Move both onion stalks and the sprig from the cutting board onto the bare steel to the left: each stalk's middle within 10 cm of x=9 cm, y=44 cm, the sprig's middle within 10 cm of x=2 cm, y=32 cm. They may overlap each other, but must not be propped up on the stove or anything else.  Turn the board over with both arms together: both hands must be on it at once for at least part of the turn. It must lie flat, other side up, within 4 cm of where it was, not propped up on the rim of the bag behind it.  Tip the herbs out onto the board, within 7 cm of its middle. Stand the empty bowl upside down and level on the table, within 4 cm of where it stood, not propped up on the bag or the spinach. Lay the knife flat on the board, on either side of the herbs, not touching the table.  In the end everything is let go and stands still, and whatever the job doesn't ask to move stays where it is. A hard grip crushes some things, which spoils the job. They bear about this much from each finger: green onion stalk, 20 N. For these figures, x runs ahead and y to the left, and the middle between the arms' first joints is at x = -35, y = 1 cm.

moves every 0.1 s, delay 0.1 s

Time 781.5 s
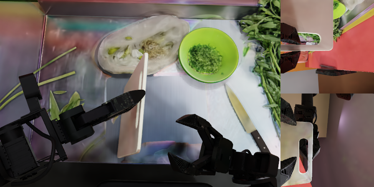C574 R517661273420449530533504594070e595651196 L503648291587518547522402498015e397620195

R527508512496517493495e520490481 L513504499500500507490
R526509511496516492494 L518505498501500508490e506511504
R527508512496517492500 L520506499501500509490e508515506
R527508513496517493500 L521508500501500511490
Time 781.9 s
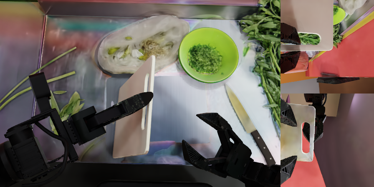C574 R528664279425459553556504582064e601648188 L509652290583529547534406498015e399623197

R526509512495517493500 L522509500501501512490
R526509513495517493500 L524512499501501512490
R527508512496517493500 L524514499502500514490
R527507513496518493494 L524518499502500515490
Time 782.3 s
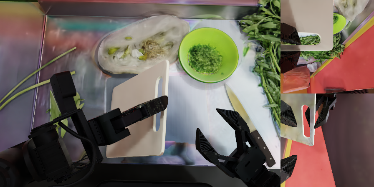C574 R539668285438471572575501566064e602644179 L516659290575545548553416496015e404631202

R527507513496518494494 L525519499502501514490
R526507512495517494493 L525523499501501515490
R525509511495516493500 L524526499501501515490
R517504505497510496500 L518516500501501509490
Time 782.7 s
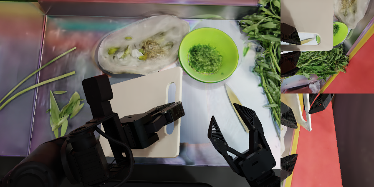C574 R550671291455482587589497545057e600641171 L525669289563560549571430494015e414641208

R516506504496509496500 L517518499500501509490
R520509507494511494500 L518527501501500513490
R518507505495510495500 L519522498501500511490
R518508502494508495495 L519523497500500511490
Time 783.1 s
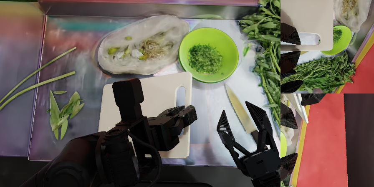C574 R558674293466490594594493533056e599639165 L532677289554568550581441493015e425648213

R521513502492509494495 L519528499501500513490
R520511501493508495500 L519525498500501511490
R519512498491506495500e510487490 L517527498500501511490
R521515496489505494500e514485490 L515531500501500513490
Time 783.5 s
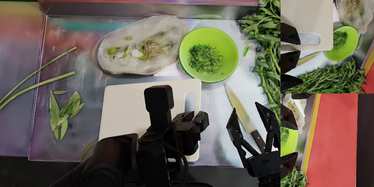C574 R566680293477505597597489523051e599635160 L538688289542575551589456492015e437652216

R518513496490504495500 L514529498500500512490
R518516493488503495495 L513530497500501512490
R520520490486502495495 L511533498501501513490
R516514491490500496500 L508525498501500510490
